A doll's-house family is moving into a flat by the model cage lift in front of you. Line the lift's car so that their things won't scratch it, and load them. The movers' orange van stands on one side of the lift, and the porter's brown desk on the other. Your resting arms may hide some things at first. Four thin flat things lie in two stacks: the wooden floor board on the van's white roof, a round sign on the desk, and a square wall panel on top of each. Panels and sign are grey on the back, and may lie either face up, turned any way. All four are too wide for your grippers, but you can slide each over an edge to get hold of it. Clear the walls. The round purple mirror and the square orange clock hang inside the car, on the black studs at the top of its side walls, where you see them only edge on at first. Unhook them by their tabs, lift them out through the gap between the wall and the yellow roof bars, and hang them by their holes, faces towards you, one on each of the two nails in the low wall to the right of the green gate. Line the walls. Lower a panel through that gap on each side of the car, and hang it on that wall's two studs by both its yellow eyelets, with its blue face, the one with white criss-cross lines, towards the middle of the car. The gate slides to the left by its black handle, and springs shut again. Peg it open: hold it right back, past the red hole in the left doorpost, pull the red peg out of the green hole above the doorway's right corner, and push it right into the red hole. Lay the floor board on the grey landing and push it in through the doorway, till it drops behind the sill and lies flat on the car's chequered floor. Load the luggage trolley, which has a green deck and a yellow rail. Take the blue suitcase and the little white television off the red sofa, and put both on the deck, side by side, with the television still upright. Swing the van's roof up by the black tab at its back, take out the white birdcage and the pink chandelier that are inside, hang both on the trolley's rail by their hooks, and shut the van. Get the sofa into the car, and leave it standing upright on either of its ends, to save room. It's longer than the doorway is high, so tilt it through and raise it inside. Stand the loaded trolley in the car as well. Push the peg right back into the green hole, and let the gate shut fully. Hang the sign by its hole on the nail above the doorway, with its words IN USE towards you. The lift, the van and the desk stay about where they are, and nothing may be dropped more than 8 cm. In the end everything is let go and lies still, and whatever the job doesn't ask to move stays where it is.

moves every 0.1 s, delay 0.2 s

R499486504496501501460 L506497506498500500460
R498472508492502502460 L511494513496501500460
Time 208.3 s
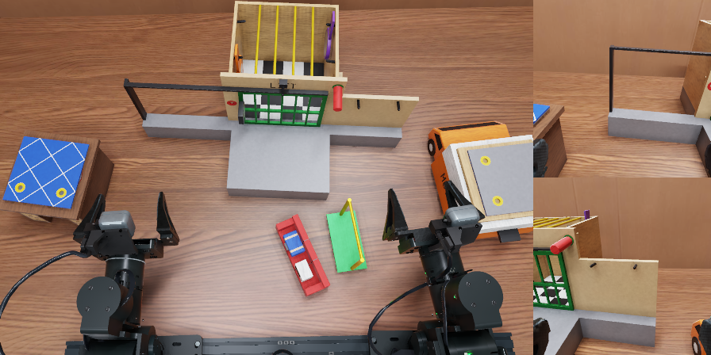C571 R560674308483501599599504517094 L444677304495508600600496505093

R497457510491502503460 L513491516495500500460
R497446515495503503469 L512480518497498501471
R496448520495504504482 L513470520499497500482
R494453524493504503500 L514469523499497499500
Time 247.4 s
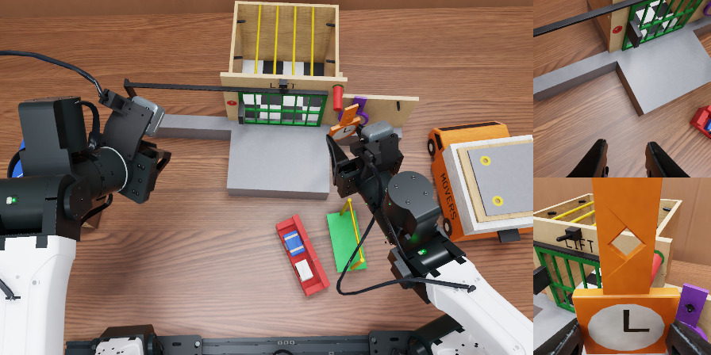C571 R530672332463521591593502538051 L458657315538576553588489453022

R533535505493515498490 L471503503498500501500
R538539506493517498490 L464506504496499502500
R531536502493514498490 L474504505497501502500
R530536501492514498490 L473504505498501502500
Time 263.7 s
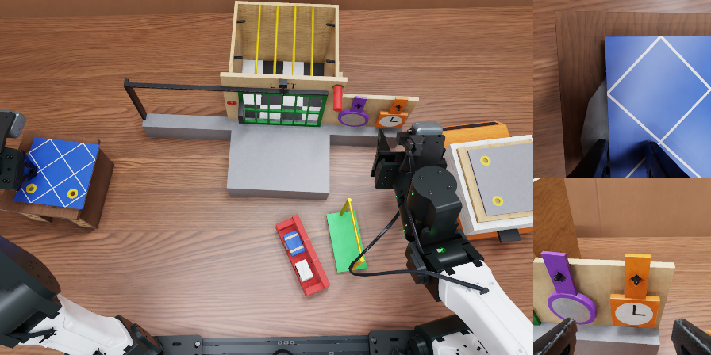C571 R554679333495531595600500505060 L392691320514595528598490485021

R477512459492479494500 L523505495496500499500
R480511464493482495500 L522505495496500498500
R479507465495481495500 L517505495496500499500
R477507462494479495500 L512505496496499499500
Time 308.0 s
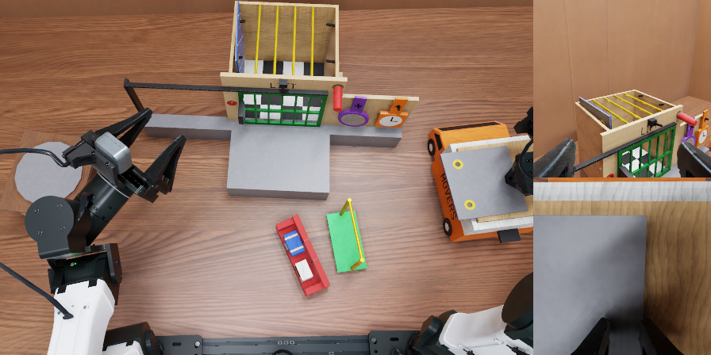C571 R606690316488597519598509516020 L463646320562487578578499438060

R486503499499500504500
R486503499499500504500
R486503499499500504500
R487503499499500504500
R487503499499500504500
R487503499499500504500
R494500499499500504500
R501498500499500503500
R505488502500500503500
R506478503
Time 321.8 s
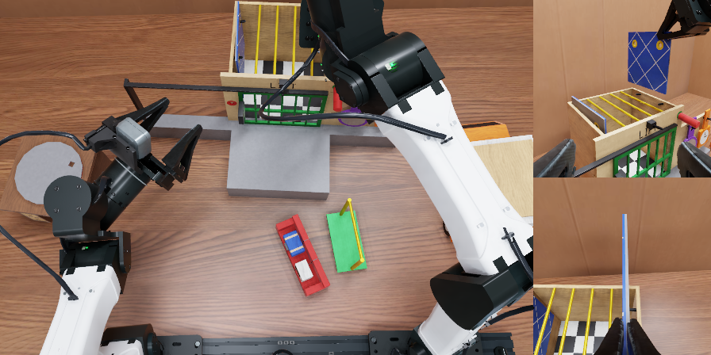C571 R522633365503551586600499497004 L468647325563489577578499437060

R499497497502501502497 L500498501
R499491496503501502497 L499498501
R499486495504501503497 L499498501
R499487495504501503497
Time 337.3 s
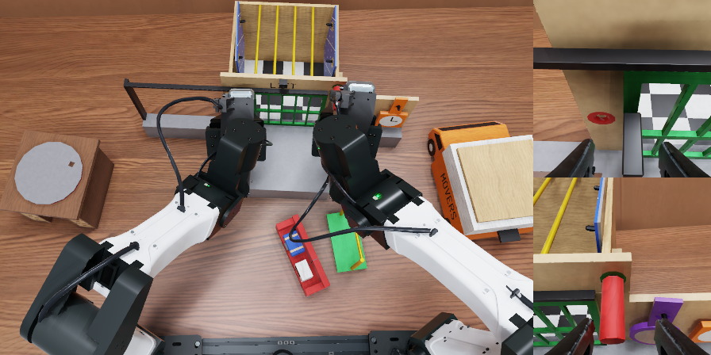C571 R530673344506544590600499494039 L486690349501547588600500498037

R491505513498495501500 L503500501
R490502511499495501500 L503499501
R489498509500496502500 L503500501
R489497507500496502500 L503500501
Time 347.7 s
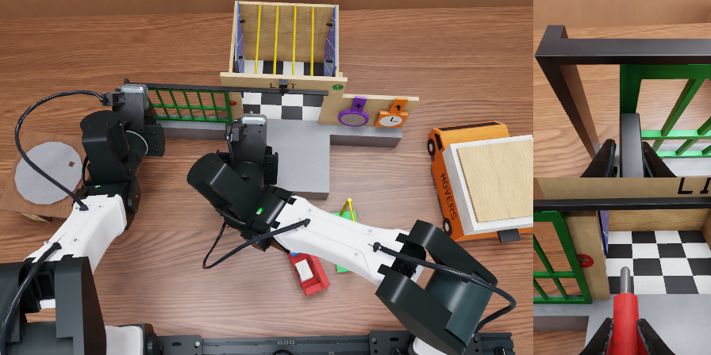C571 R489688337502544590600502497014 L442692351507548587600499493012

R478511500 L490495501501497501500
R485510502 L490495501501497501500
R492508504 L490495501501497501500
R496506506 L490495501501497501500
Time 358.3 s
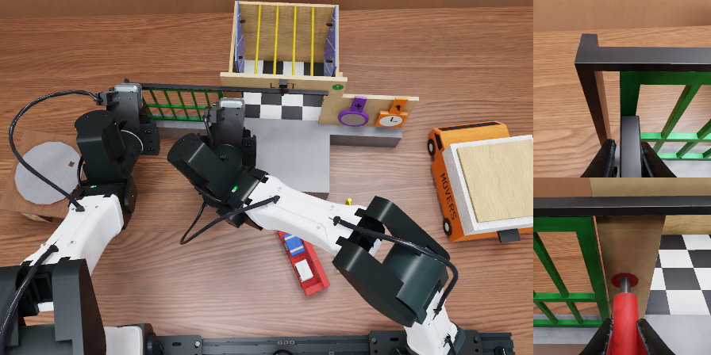C571 R481692347502545589600501497014 L440691351504548588600500496012

R501500508
R501500506
R500500503
hold
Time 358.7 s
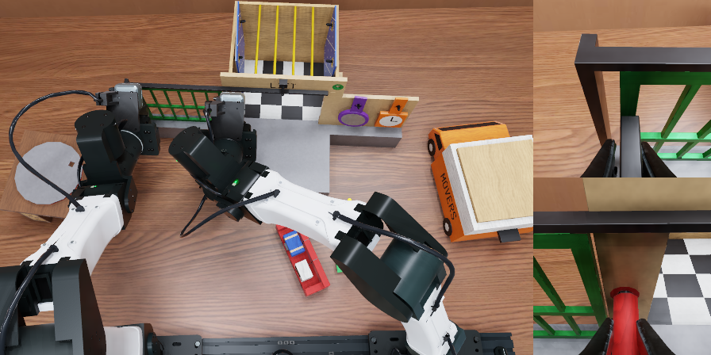C571 R481692350502545589600501497014 L440691351504548588600500496012

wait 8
R500500501501500500524 L503500500
R500500500501500500524 L506500500
R501501499500500499518 L508500500
R502502497 L509500500
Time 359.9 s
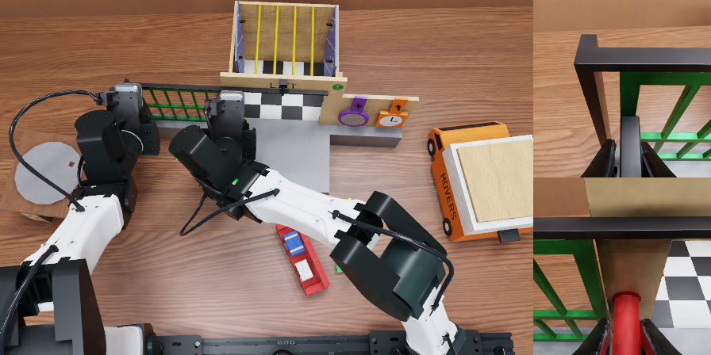C571 R481692350502544590600501498019 L440691351504548588600500496012

R501497487 L506501499
R501492477 L503501499
R512487472498500500485 L502501498499499498523
R520480467497498503485 L502501498499500498523
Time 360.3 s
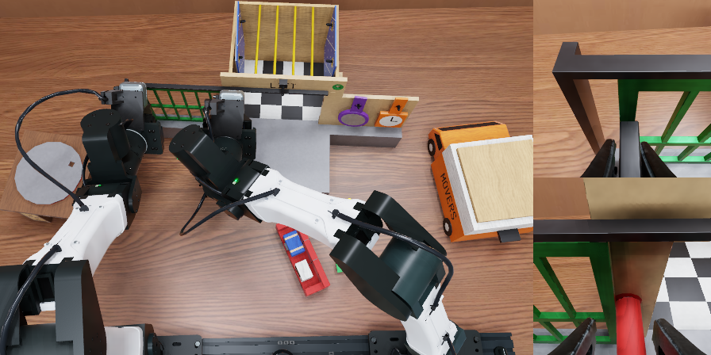C571 R481692350502545589600501498037 L441690352503547588600501496012

R533476471495496505492 L504503497499501498511
R542478476494495505500 L506505496498502497500
R552483480493497503500 L507506495498502497500
R538491486494497502500 L507506495498502497500
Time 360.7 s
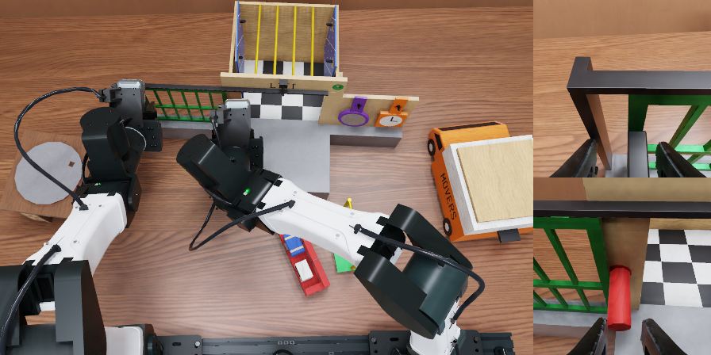C571 R483690344496549587600503503023 L440689353501546589600502498034

R533497484492494502500 L507503489498502497500
R536501481490491501500 L507500482498502497500
R542498478489490502500 L507497475498503497500
R531495483492492503500 L507504476496503497500
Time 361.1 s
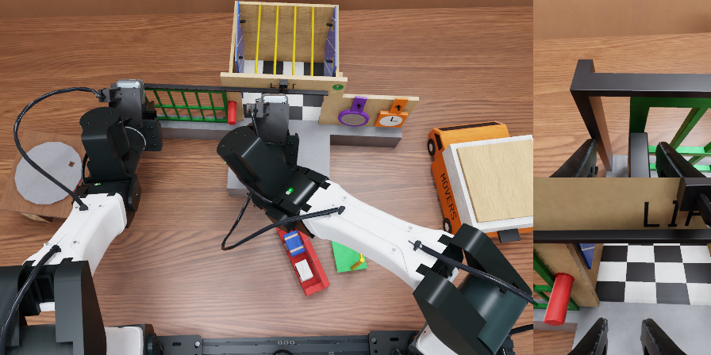C571 R498684341493554584600507504022 L440688353500545589600502499034

R528496481492491503500 L510510472495504498508
R532502479490490502500 L512512469494505499508
R539502477488489502500 L513508465495505499500
R527500481492490502500 L513508473496505499500
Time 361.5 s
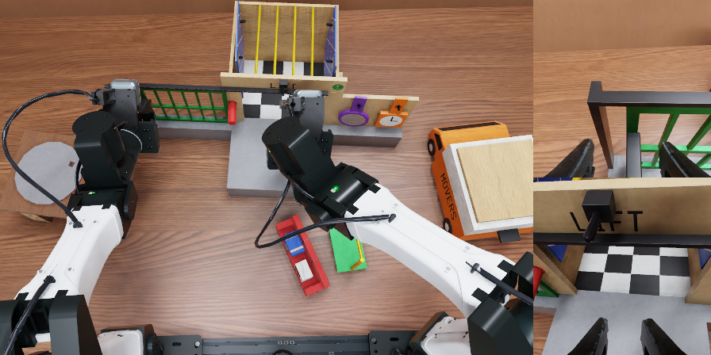C571 R510681339486560579599511509022 L441682348500542591600503499040

R523500480492489503500 L517506470497507500500
R528504477490489502500 L522506465496509502500
R536503476489489503500 L527499459498511503500
R525500479492490504500 L524501468498511503500
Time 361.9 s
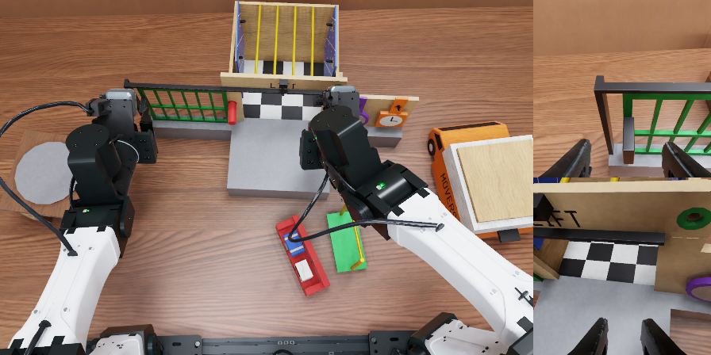C571 R520678337481564574598514513022 L441677343500540592600503498041

R523502479492489503500 L523503468498511503500
R525506477491488503500 L526507466496511503500
R532503478491489503500 L530501462498513504500
R521499480494490503500 L524503470498511503500
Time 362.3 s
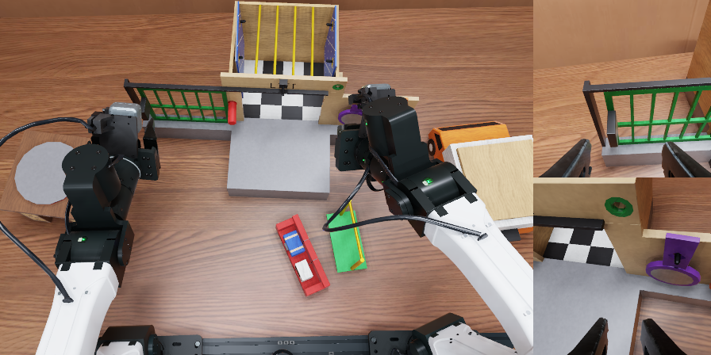C571 R534678334476571566597518516022 L446668333505536593599507492041

R519498482495490503500 L524507473499511505500
R524497484495490503500 L529510474499513506500
R532493486496492502500 L532506471500514508500
R518490490499492502500 L523512478498511506500
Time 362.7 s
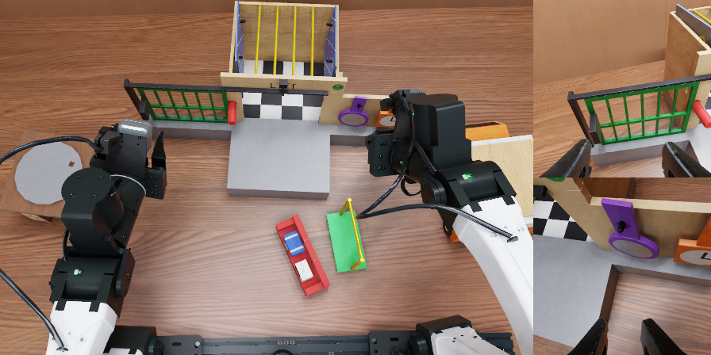C571 R546680330472578556596521518022 L453661324512530595598512484041

R517492490499491501500 L522516484499510507500
R523496489497492501500 L525518488499511508500
R532500490496494500500 L530517487500513510500
R520500492498493501500 L522518490499510508500
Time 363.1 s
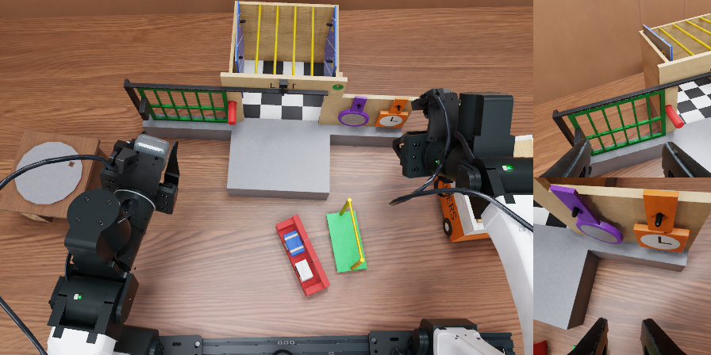C571 R557678328471580552596523518022 L460655318520524595595519475041

R519500492498493500500 L521519492500510509500
R523500491497493501500 L523520493501511510500
R532501491496494500500 L528521492502514511500
R520500493497494500500 L522524493499511509500
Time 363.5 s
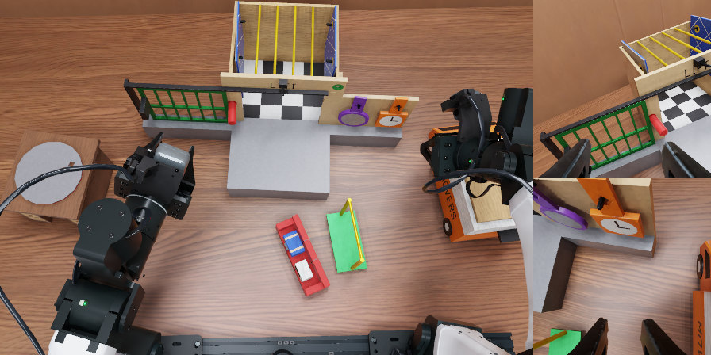C571 R567679326471583548596523518022 L466653317526520595592526470041

R519499493498493500500 L523524493499511510500
R524499492497494500500 L526523493501513511500
R533501492496495500500 L530522494502514512500
R521501494498495500500 L523526494499511510500
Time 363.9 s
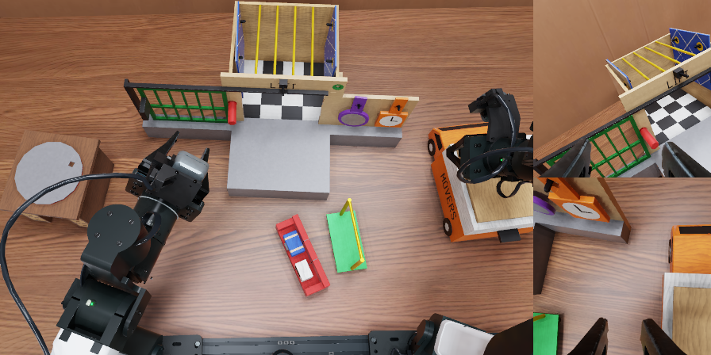C571 R580680325472587542596523518022 L473650315534513593586537464041

R520500494498494500500 L524527494499512511500
R524499492497494500500 L527526494500513512500
R533501493496495500500 L532525494501515513500
R521501494498495500500 L526527494499513511500
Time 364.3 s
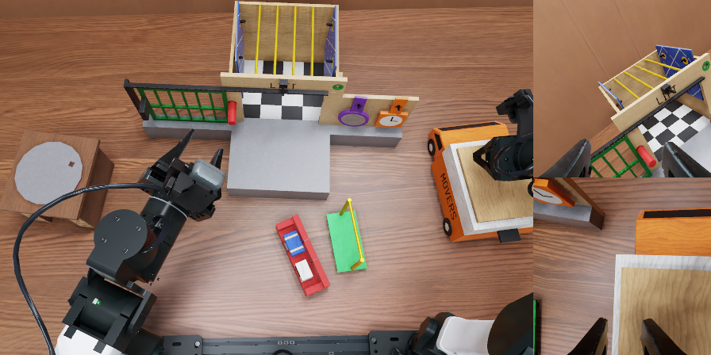C571 R591681323473589536596522517022 L478647314540507591580546461041

R521502494497495500500 L527526493500513511500
R525500492496496499500 L530524492501514512500
R535502492495497499500 L534524492502516513500
R524503493496497499500 L527526493500513511500
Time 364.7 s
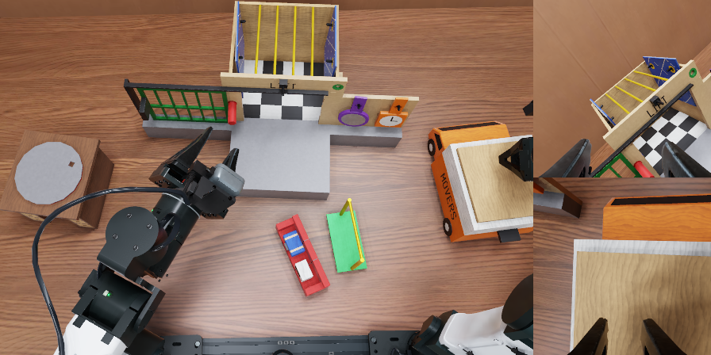C571 R602681322472591532596523518022 L484646314547504588573555459041

R524503493496496499500 L531523493502515512500
R527503491494496499500 L537522493504517513500
R528503492495497499500 L536521492504517513500
R519508493496497499500 L541521492506518514500
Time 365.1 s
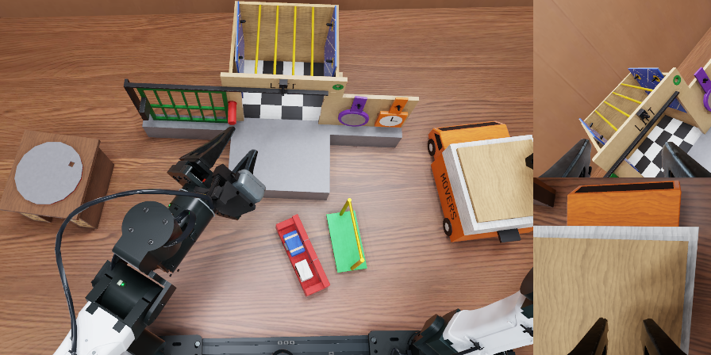C571 R612682321473592529596522518022 L491647314553504585565562456041

R508510494497497499500 L547517493509520514500
R500508495498497500500 L539516493506517512500
R497510495498498501500 L539518493506517513500
R496513496 L544514493509519513500
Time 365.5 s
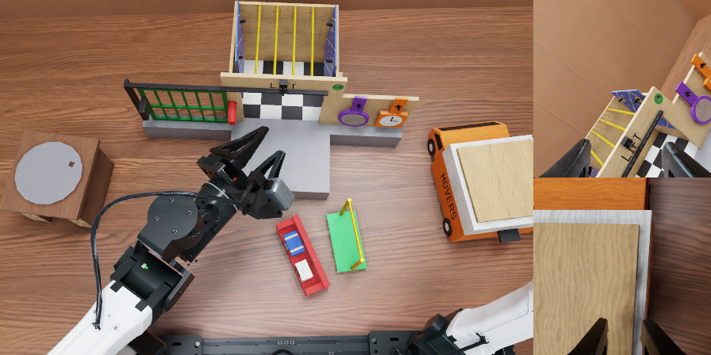C571 R622684320475594524596521518022 L503650315564503576550574455041

R493514495498499503500 L540515493507517512500
R490514492496499504500 L541519492507518513500
R490511492496500504500 L545517492509519513500
R491510493497500504500 L540516492508517511500
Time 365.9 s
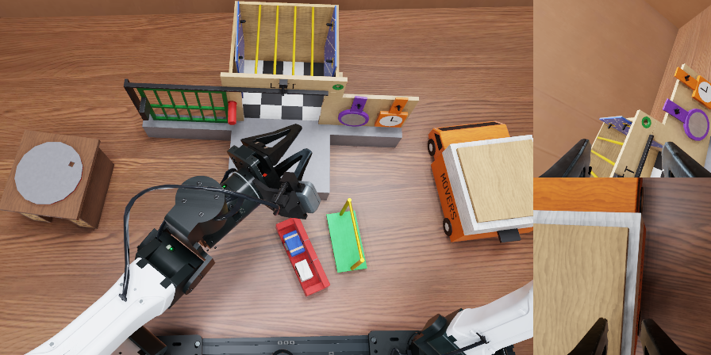C571 R623685321477594526596518520022 L512651316572503569538581456041

R490509493497500504500 L541519491508518512500
R490509492496500504500 L544518491509519513500
R490509492496500504500 L539517491508518512500
R490509493497500504500 L540519490508519512500
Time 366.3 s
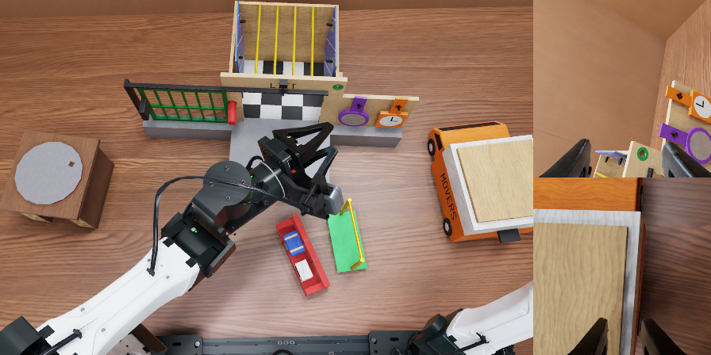C571 R623685321477594526596518520022 L522653318579504561525589461041

R490509493497500504500 L544519490509520513500
R489509492497500504500 L539519489507518511500
R489508492497500504500 L538526487507518512500
R489508493497500504500 L540531488508519513500
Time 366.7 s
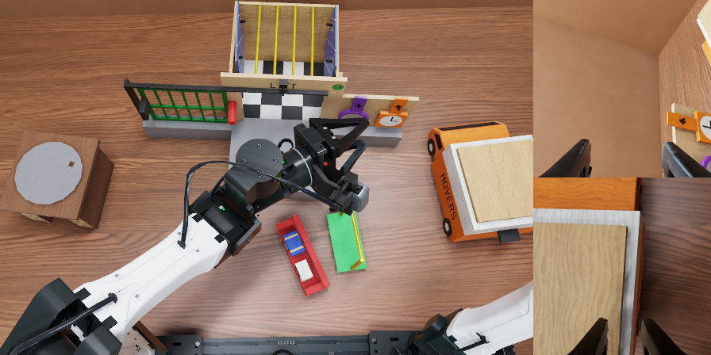C571 R623686321477594525596518520022 L536653320587506549510595470041

R490507493497500504500 L539532488507518513500
R490507493497500504500 L536540486506517512500
R490507493497500504500 L534544485505517511500
R490507493497500504500 L535549486505517511500
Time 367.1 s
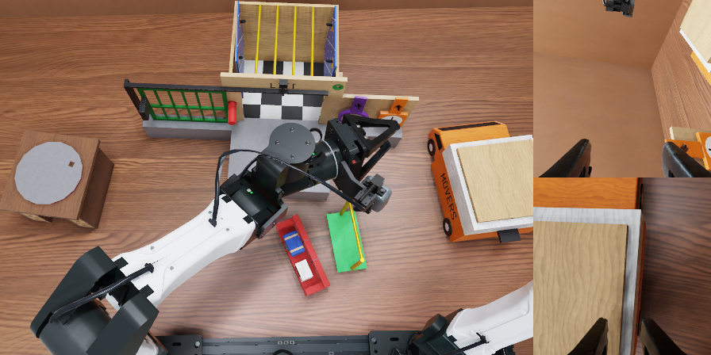C571 R623686321477594525596518520022 L546658321591510540498598480041

R490507493497500504500 L527541485503514509500
R491505494497500504500 L524540484503514508500
R493502496 L524542484503514507500
R496500499 L527550484503514508500
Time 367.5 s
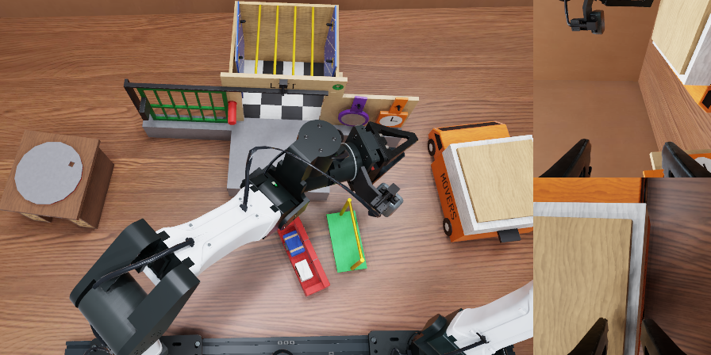C571 R622687320476594524596520519022 L554668321593516532488598486041

R496500499 L521548483500512508500
R496500499 L519543483500512507500
R497500499 L518535484501511505500
R497500499 L518535484500511505500
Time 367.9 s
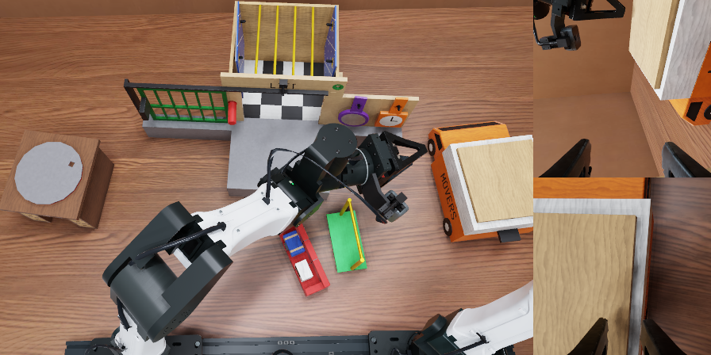C571 R622688319475594523596521519022 L561678321594520526481598492041

R497500500 L514535482499510506500
R497500500 L513530483498509505500
R497500500 L513525484497509504500
R497500500 L513524485497508503500
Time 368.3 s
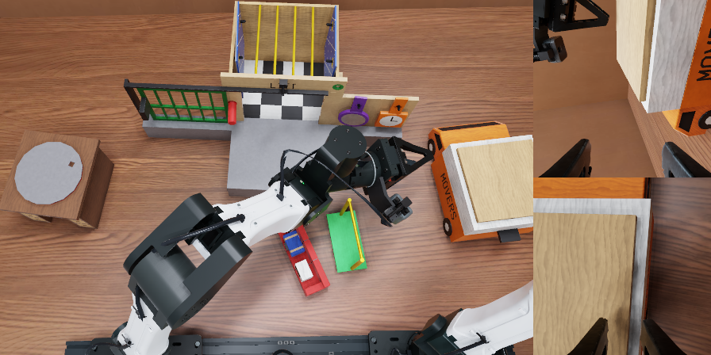C571 R622688319475594523596521519022 L565683321595522523479598496041

R497500500 L510524484496508504500
R497500500 L509524484495507504500
R498500500 L510522484495507504500
L511524484495507504500
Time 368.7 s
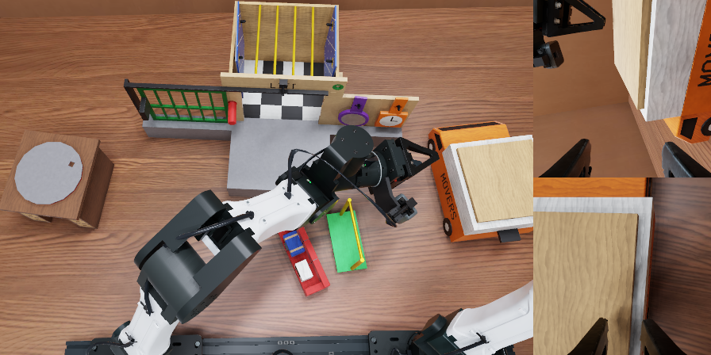C571 R622688319475594523596521519022 L568685322595522522478598499041

L511526484495506504500
L508527485494506505500
L505525485494505505500
L503522486495505504500
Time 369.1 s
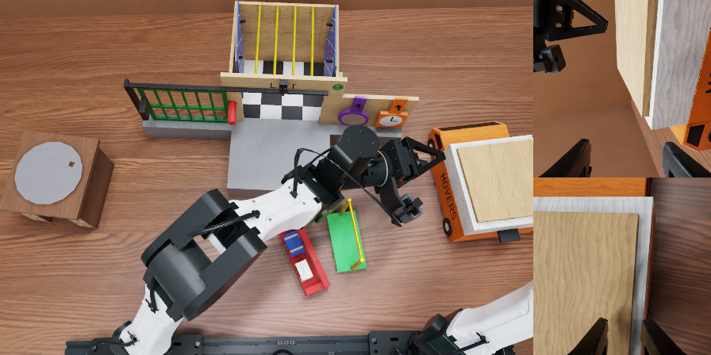C571 R621688319475594523596521519022 L571685322596521521479598500041

L503523486495505504500
L502523486495505504500
L502523486495505504500
L502523486495505504500
L502523486495505504500
L502523486495505504500
L502520487495505504500
